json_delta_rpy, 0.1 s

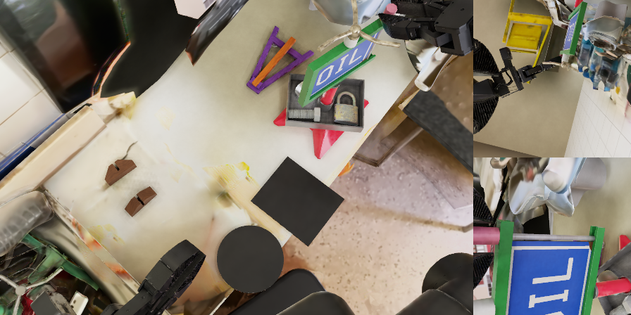R 398 -494 325, 79 16 -59, -22 98 -2, 29. L 248 12 375, 27 -96 8, 22 14 97, 19. Camera 146 6 1040, 25 -18 -95, -57 -82 0

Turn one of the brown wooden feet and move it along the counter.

{"right": {"position": {"x": -10.2, "y": -1.5, "z": 7.1}, "rotation": {"roll": 0.1, "pitch": 0.1, "yaw": 0.2}, "grip": 0.31}, "left": {"grip": 0.19}}
